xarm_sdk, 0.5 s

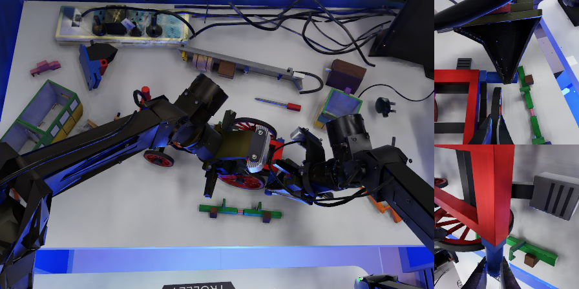R 223 -152 79, 7 65 -76, -21 -73 -65, 14. L 252 -96 99, -22 -68 -70, -95 30 1, 8. Camera -4 10 856, 38 -7 -92, -4 -100 6
right.set_servo_cartesian([222.8, -152.0, 78.9, -139.4, 4.6, -11.9])
right.set_gripper_position(136)
left.set_servo_cartesian([252.0, -96.2, 99.2, 179.3, -45.4, -107.2])
left.set_gripper_position(74)

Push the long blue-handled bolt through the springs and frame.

right.set_servo_cartesian([224.2, -152.1, 79.5, -139.3, 3.5, -11.9])
right.set_gripper_position(255)
left.set_servo_cartesian([249.6, -96.6, 99.2, 179.1, -45.6, -107.6])
left.set_gripper_position(0)
